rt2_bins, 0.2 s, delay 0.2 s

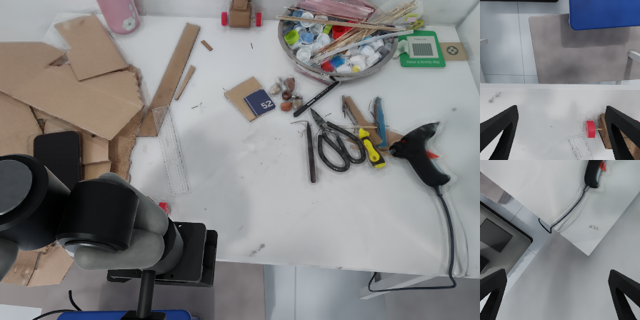R 361 -164 283, 30 2 -95, 62 -77 17, 89. L 350 247 112, -3 2 -100, -2 100 2, 78. Camera 274 135 575, 47 6 -88, 8 -100 -3

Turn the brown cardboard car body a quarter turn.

0 128 128 128 128 128 128 2 153 155 126 128 128 129 90
